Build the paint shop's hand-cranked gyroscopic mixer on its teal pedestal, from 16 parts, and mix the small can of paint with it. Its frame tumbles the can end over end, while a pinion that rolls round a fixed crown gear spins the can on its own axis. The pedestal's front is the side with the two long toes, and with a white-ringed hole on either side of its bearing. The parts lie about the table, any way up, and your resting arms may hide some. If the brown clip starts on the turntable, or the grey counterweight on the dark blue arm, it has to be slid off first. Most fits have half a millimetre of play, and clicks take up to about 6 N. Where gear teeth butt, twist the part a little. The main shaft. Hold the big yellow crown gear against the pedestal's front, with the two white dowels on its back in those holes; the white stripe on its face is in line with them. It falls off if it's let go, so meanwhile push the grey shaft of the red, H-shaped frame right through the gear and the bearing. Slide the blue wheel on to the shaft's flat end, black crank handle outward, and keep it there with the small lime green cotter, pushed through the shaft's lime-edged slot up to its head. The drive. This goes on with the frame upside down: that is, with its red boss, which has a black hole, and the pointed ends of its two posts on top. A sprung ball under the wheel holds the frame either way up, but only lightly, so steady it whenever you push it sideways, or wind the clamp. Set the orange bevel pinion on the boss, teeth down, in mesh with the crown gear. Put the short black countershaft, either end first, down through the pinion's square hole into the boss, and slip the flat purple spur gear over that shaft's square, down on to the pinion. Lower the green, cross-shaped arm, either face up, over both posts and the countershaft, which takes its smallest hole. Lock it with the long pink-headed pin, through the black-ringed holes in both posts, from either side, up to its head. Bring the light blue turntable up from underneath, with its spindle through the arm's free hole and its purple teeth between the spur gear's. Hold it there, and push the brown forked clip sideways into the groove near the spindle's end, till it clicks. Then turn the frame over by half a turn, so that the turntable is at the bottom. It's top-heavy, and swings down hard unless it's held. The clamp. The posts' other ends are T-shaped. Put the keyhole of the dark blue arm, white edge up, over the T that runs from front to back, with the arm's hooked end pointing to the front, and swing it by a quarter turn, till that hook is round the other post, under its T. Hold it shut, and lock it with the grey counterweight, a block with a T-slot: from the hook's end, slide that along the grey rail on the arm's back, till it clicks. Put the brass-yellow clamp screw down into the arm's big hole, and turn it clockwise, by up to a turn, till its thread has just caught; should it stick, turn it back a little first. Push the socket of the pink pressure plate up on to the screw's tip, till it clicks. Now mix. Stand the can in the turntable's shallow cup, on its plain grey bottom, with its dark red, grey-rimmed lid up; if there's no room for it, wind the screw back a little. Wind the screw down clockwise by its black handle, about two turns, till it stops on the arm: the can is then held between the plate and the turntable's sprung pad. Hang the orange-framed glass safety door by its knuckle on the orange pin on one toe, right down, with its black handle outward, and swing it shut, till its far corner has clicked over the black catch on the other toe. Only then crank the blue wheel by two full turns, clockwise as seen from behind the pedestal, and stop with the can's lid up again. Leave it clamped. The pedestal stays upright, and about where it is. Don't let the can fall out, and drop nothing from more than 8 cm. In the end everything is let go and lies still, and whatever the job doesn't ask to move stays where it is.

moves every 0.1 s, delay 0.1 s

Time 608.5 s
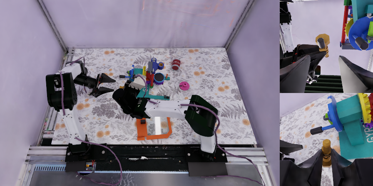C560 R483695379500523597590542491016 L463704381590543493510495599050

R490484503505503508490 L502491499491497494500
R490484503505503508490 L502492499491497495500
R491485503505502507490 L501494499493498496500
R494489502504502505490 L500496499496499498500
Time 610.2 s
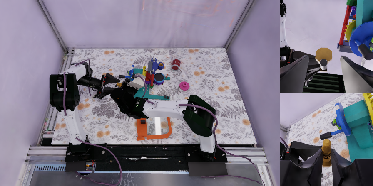C560 R480690380501518598586549490016 L470704381592539491507506600056

L514493497504500500500
L515492495505501500500
L515492496505501499500
L515492496505501499500
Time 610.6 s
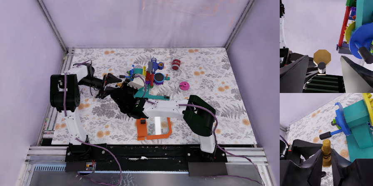C560 R480691380501518598587549490016 L473704381591540491507506600056

L512492496505501499500
L509492496504501499500
L506491496505501499500
L505491496505501499500
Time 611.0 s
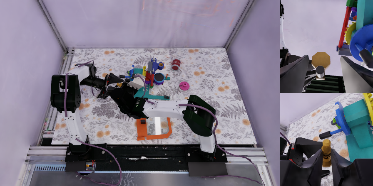C560 R480691380501518598587548490016 L475704381591539491507507600056

L505491496505501499500
L505491495505501500500
L505492496504501500500
L504494497
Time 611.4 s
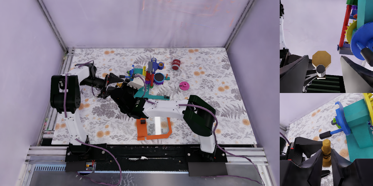C560 R480691380501518598587548491016 L475702380591540492507504600056

L502499499
L500503500
L499503500
L499502500
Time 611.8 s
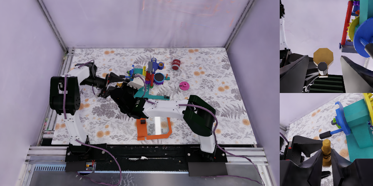C560 R480691380501518598587548491016 L476701380592539492508502600056

L499502500
L500502500
L499502500
L499502500
L499502500
L500502500
L500502500499500500460
L499502500499500500460
L499502500499500500460
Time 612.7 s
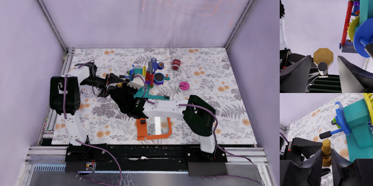C560 R480691380501518598587548490016 L476701380592540492508502600032

L500502500499500500470
L500502500499500500469
L500502500499500500469
hold
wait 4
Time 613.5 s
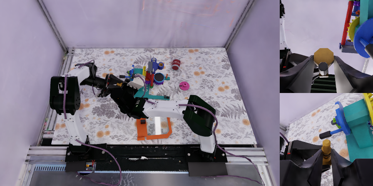C560 R480691380501518598587548491016 L476701380592539492508502600032

hold
R500499500500500501514
R500499500500500501514
R500499500500500501513
hold
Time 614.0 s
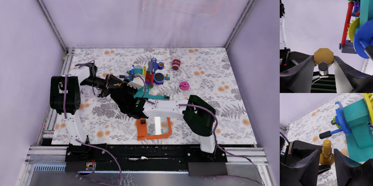C560 R480691380501518598587548491029 L476702380592539491508503600032

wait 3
R502495492
R504492485
R506490480500500499500
R507489480
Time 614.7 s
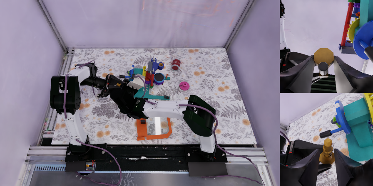C560 R479690378499519598587549491029 L476702380592539491508503600032

R510489482 L500498500
R512493486500503498500 L500498500
R512496488500503497500 L500498500
R511495488500503498500 L500498500
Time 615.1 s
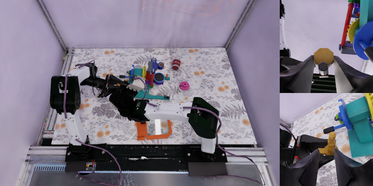C560 R480688373498519598587549492029 L476702380592539491508504600032

R511493488501502498500 L500498500
R511492488 L500498500
R511491489 L500498500
R511494491501503498500 L500498500
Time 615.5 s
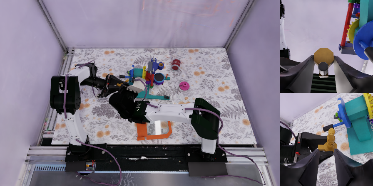C560 R480686371498519598587549493029 L476702380592539491508504600032

R511499494500503497500 L500498500
R510501496500503497500 L500498500
R509500497501503498500
R508498497501502498500
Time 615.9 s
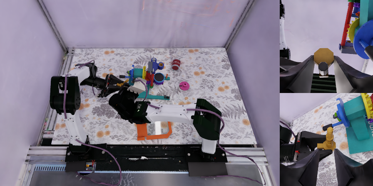C560 R481686370498519598587549492029 L476702380592539492508503600032

R508497497501502498500
R507498497
R506499498
R504501499
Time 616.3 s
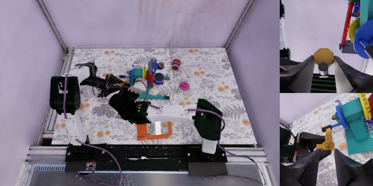C560 R482684369500518598587549491029 L476702380592539492508503600032

R502504500
R501505500
R501505500
R501505500
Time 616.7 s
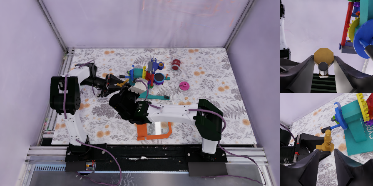C560 R483684369500518598587548491029 L476702380592539492508503600032

R500503500
hold
hold
hold
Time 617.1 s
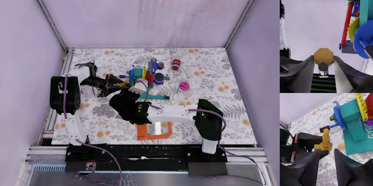C560 R483685369501518598588547491029 L476702380592539492508502600032

R510501497500501500500 L501500500504501500490
R522501494499502500500 L503499500507503501490
R536502491499503500500 L505498499512505502490
R544499489499504501500 L507497499516507502490
R547498489499505502500 L509494499519508502490
R535500492500505502500 L508494500517507502490
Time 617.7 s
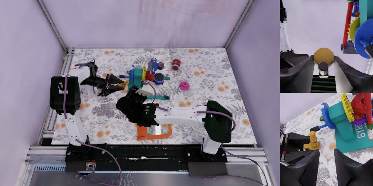C560 R495686365502520598587547488029 L477702379591541492511495599032

R535506500499507501540 L508493501518507502490
R538511508499508500540 L508493502520508502490
R545516512498510498530 L509492503522509502490
R537510512499509499500 L507492504519507502490
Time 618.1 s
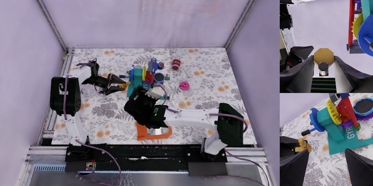C560 R505688365507521597586547483069 L479701378589544492517483597032

R535507516499510501500 L507491504519507502490
R535510518499510501500 L507491504520507502490
R543516522498512500500 L508490504522508502490
R534513518498510500500 L508491504519507501490
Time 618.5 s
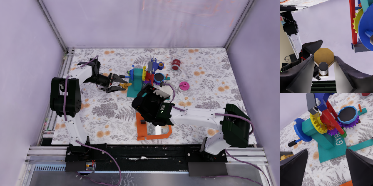C560 R516690369517522596584547474070 L480700378588547493522471593032

R532511516498509501500 L508491505520508501490
R532512514497509502500 L508491505520508501490
R541516516496511501500 L509490506523509502490
R532513514497508501500 L508491505519507501490
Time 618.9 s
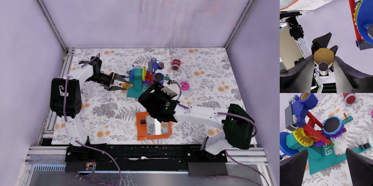C560 R527692374527523593580548465070 L482699378587548494528460587032

R525513510497506501500 L509489505523508502490
R520512506497504501500 L510488506526510502490
R513509506498503502500 L512486507531511502490
R509506505498502502500 L513484508534513502490
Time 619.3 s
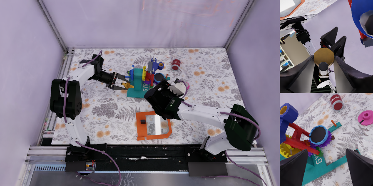C560 R535695376534525591578546458070 L484698378586551496535447577032

R502504504 L513484509535513502490
R499504503 L513483510535513503490
R500504503 L513484511535512503490
R500504503 L513483511535512503490
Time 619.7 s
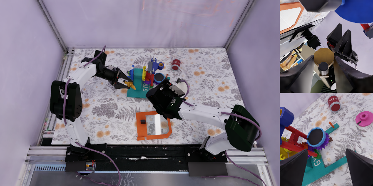C560 R535695376534525591578547458070 L488695378585553500544431557032

R500503502 L513482512536512502490
R500502502 L514480513537512502490
R499502501 L514479514537512502490
L515477514537512502490
